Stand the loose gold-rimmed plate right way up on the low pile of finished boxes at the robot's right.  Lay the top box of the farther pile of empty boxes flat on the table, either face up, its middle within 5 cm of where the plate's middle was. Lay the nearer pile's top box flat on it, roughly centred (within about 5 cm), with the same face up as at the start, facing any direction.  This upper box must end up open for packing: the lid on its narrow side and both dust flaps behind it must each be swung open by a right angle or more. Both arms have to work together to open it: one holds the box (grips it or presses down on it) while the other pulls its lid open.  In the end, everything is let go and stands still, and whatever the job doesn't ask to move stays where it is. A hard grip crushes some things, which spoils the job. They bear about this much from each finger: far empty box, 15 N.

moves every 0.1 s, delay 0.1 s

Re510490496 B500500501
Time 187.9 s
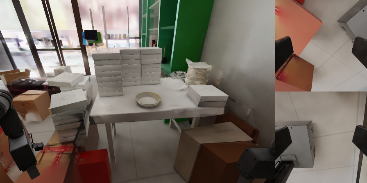C526 R598621307500600500600500499086e638592284 L392622323499600494573497432086e363593291 E500526

Re520480492 L500498502
R502501498e523474490 L500498502
R502501499e521473489 L500499502
R502501499e518473489 L500499502
R502500498e514473487
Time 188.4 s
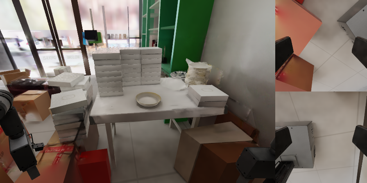C526 R598622307500600500600500499086e646582281 L392622323499600494573497432086e363592291 E500526

R502498498e515467485 L500498501
R502499499e515464484
R502502499e514464484
R501504499e513464485 L500503499
R501506499e511465486 L500505500
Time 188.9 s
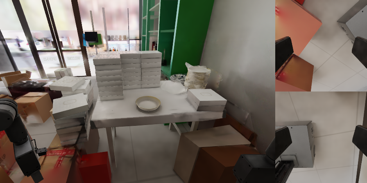C526 R602630308500600499600500498086e654580276 L396631325500600495573497432086e365598290 E500526

R500507499e510467487 L500507500
R500508498e508468489 L499508499
R501509498e507469490 L499508499
R501509499e506470491 L500508500
R500510499e504471494 L500509500
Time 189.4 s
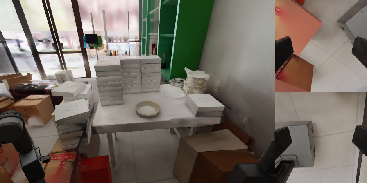C526 R597639307500600499600500498086e652574272 L391639325500600495573497432086e359600284 E500526

R500510498e504471495 L499509499
R501509498e503472496 L499509499
R501509498e502473497 L500509499
R500510499e501473499 L500509499
R500510499e500475500 L499509500
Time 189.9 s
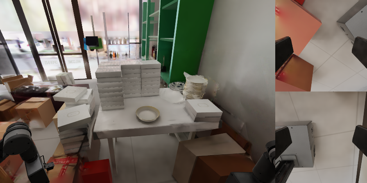C526 R602654306500600499600500499086e658577270 L396655322500600495574496432086e363609276 E500526

R501509498 L499509500
R500509498 L500510499
R500511499 L500511500
R500509500 L499509500
R500506500 L499506500
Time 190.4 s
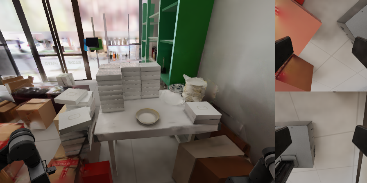C526 R599662306500600500600500499086e655578269 L393662323500600495573497432086e360612276 E500526

R500504499 L500503500
hold
hold
hold
R498499504501501500500e498500502
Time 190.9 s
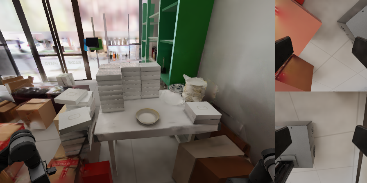C526 R599663306500600500600500499086e654578270 L393663323500600495573497432086e360612275 E500526

R494497514504502499500e494503508
R487493528507504499500e488508515
R478489540510506499500e482512522
R468485548513509500500e475516526
R459481553515512503500e469520528
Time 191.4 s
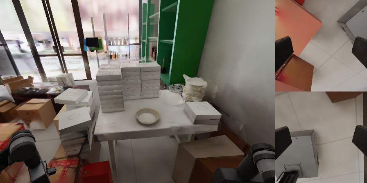C526 R592659320502599512599500489086e648582276 L393663323500600495573497432086e360612275 E500526

R451477553515515506500e463524527
R445473549515518509500e457526526
R441471543513521513500e452528522
R441471536510524516500e448529518
R444474528507525517500e446528513
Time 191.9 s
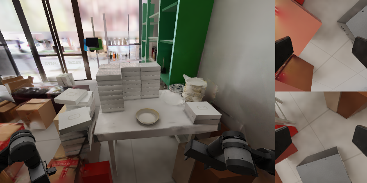C526 R566646346495592538588522458086e627595289 L393663323500600495573497432086e360612275 E500526

R449478519504525518500e446526507
R455484511501525518500e448523502
R462489505498524517500e451520498
R468494500496521514500e457516496
R475498497495518511500e464512495
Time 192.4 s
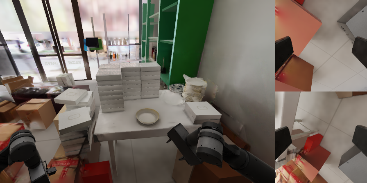C526 R543637354487588545549546425086e602607292 L393663323500600495573497432086e360612275 E500526

R482499496496513508500e474508495
R489499497498507505500e486505496
R496500498499502502500e495502498
hold
hold
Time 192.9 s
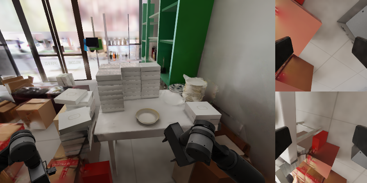C526 R536636353485589543531546417086e591611290 L393663323500600495573497432086e360612275 E500526

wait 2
L501499502500499499500e500500500
L502497507502497498500e501500500
L503494514504495495500e502501500
L504491522505492492500e503501501
L505487529506489490500e505501502
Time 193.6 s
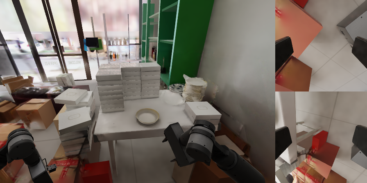C526 R536636353485589543531546417086e591611290 L393662327505600498577495436086e360613275 E500526

L504483534508487487500e506502502
L503479539510485485500e507503501
L501475543510483483500e508503502
L497471546511482481500e510503503
L493468547512481479500e511504502
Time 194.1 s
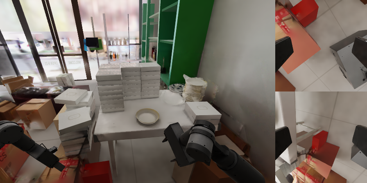C526 R536636353485589543531546417086e591611290 L395652348529594519588482457086e364614276 E500526

L488466546512479478500e512504502
L482464545513478477500e514504503
L476464543513478475500e515504503
L471465539512478474500e516503504
L466468534512478474500e518503504
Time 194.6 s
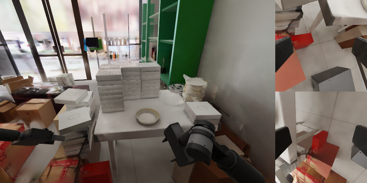C526 R536636353485589543531546417086e591611290 L385634372549568554585450485086e371617277 E500526

L462472529512478474500e519504504
L459477524511478474500e520503504
L458483518510478474500e520503504
L458490513509479474500e521502504
L460497509508480475500e520501505
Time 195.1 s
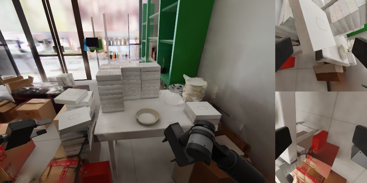C526 R536636353485589543531546417086e591611290 L365623385544531584555417501086e381618279 E500526

L463501505507481476500e519500504
L467506501506483478500e518500504
L471510499505485480500e516499504
L475512498505487482500e514498504
L481512498504489485500e513498504
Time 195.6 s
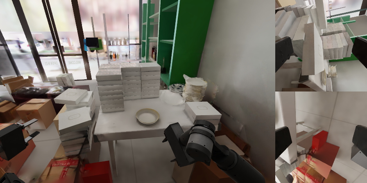C526 R536636353485589543531546417086e591611290 L347625387522507597517401503086e390619281 E500526

L486511498502491488500e511498503
L491508498501494492500e508499502
L495505498501496495500e504499501
L498502499e502500500
hold
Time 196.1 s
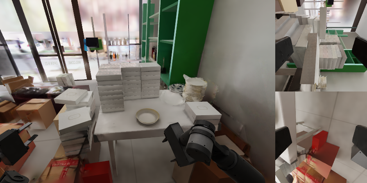C526 R536636353485589543531546417086e591611290 L341630386510501600500400501086e394618283 E500526

hold
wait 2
L500499500500500500495
L500499500500500500495
hold
hold
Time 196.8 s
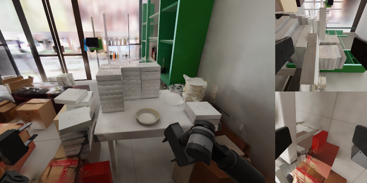C526 R536636353485589543531546417086e591611290 L341630386510500600500400500083e395618283 E500526

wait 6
B505501500
B510501500
B515502500
B518502500
B519503500
B519503500
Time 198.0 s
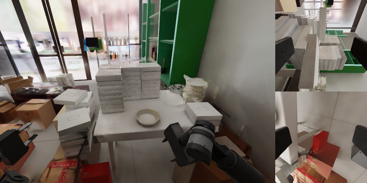C526 R534635351486589544528546416086e587610287 L340629389512500599500400500082e391617284 E500526

B519503500
B519503500
B519503500
B519503500
B519503500
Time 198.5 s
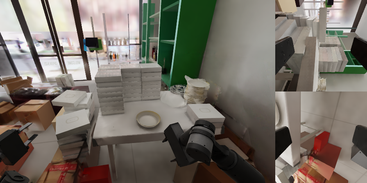C526 R539637355484589543531546417086e594611293 L343630386509500600500400500082e398619284 E500526

B519503500
B519503500
B519503500
B519503500
B519503500
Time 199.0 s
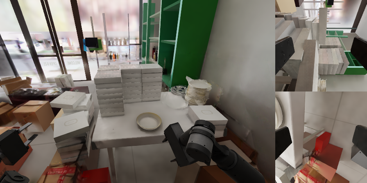C526 R538635356484589543532546417086e593609294 L342628386508500600500400500082e397617284 E500526

B519503500
B519503500
B520503500
B520503500
B520503500
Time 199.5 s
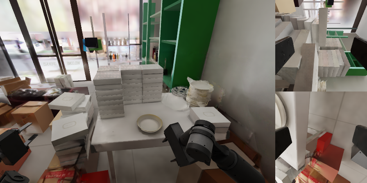C526 R538635351485589543531546417086e592610288 L342629384510500600500400500082e396617281 E500526

B519503500
B519503500
B519503501
B519503500
B519503500
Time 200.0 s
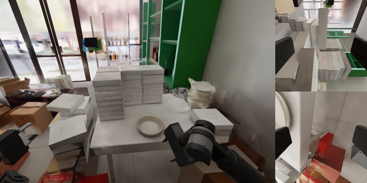C526 R543634354484589543531546417086e598608292 L347627386509500600500400500082e402616283 E500526

B519503500
B519503500
B519503500
B519503500
B519503500
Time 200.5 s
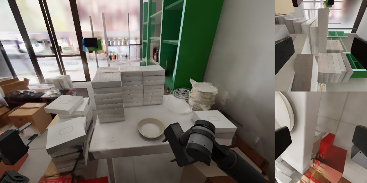C526 R536634353485589543530546416086e591608290 L341627387510500599500400500082e394616284 E500526

B519503500
B519503500
B520503500
B520503500
B520503500
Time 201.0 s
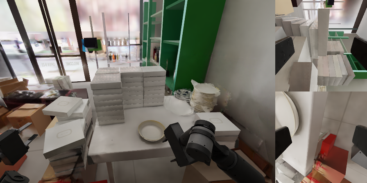C526 R539634356484589543531546417086e594608293 L343627388509500600500400500082e397616286 E500526

B519503500
B519503500
B519503500
B519503500
B519503500
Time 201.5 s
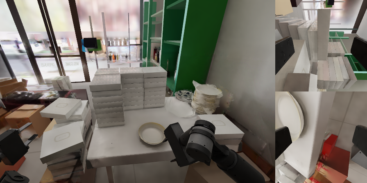C526 R537637357484589543531546417086e592611295 L341631390509500600500400500082e395619287 E500526

B519503500
B519503500
B519503500
B519503500
B519503500
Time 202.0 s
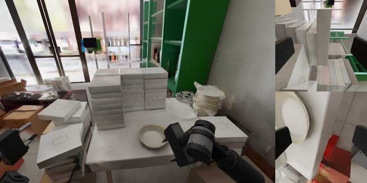C525 R539635357484589543532546417086e595610295 L343629386508500600500400500082e399617284 E500526

B519503500
B519503500
B519503500
B520503500
B520503500
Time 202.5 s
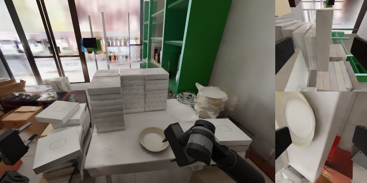C527 R538637358485589543530546417086e592611295 L342631392510500600500400500082e396619289 E500526

B520503500
B519503500
B519503500
B519503500
B514502500
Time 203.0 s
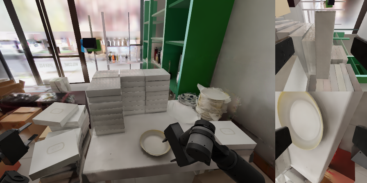C526 R538635352485589543530546416086e592609289 L342628387510500599500400500082e395617283 E500526

B509502500
hold
hold
hold
hold
E500589
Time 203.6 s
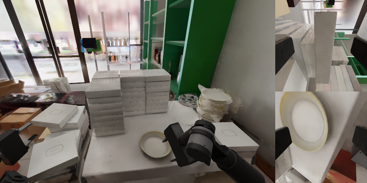C526 R539635352485589543531546417086e594610290 L343629385509500600500400500082e397617282 E500528

E500588
E500546
E500509
hold
hold
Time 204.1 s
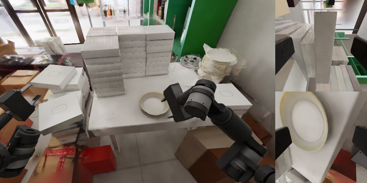C544 R539629350484589543531546417086e594604288 L343623383509500600500400500082e397611280 E500544

R498505501500500500491
R496511501500500500491
R498508500500500500490
R498508501500500500481
R496511502500500500481
R496513501500500500481
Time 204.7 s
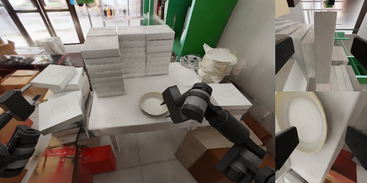C544 R537634351484589543531546417061e594605286 L343623383509500600500400500082e397611280 E500544

R496513501500500500484
R497512501500500500492e505500499
R497511503500500500489e506499500
R498512504500500500490
R497513505
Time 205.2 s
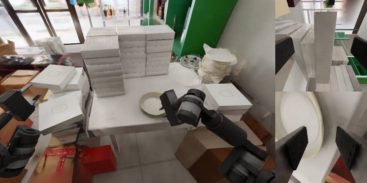C544 R535641352484589543531546417036e595607285 L343623383509500600500400500082e397611280 E500544

R498510503
R498509504
R498511506
R498510505
R499508503
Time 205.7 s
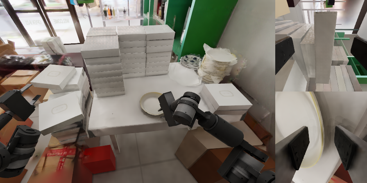C544 R534646355484589543530546417034e595607284 L343623383509500600500400500082e397611280 E500544

R499506503
R499503502500500500491
R500500500500500500491e504497502
R500500500500500500481e504497502
R501500500500501500483
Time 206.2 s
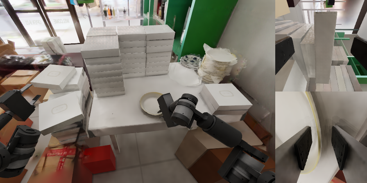C544 R534649355484589543531546417021e595608284 L343623383509500600500400500082e397611280 E500544

R500499500500500500488
R500499500500500500490
R500500500500500500492
R500500500500500500495
R500499500500500500495
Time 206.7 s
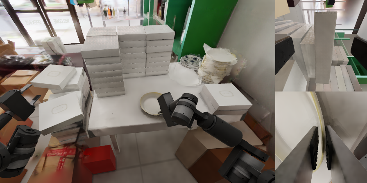C544 R534648356484588544530547417007e595607284 L343623383509500600500400500082e397611280 E500544

R500493500
R500488500
R501486500
R501485500
R501485500
R502485500
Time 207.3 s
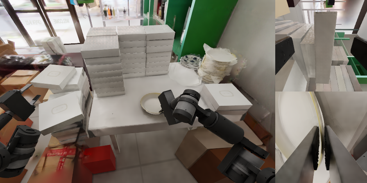C544 R535643355485589543531545416005e595605286 L343623383509500600500400500082e397611280 E500544

R502485501
R501487501
R501487501
R502486501
R502485501
